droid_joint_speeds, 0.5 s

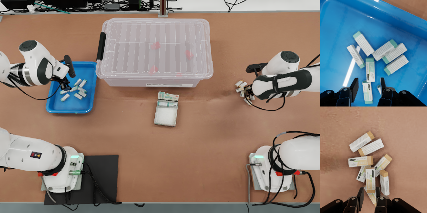R joints 5 -2 4 -164 4 160 -3, 351 -473 57, -1 0 -100, 15 -99 -1, 26. L joints -11 2 13 -155 -1 157 71, 407 554 64, -1 -1 -100, -92 -39 1, 42. Camera -82 21 1040, 35 1 -94, 0 -100 -1

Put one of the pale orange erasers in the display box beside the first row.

[0.00, 0.00, 0.00, 0.00, 0.00, 0.00, 0.00, 0.71, 0.00, 0.00, 0.00, 0.00, 0.00, 0.00, 0.00, 0.53]
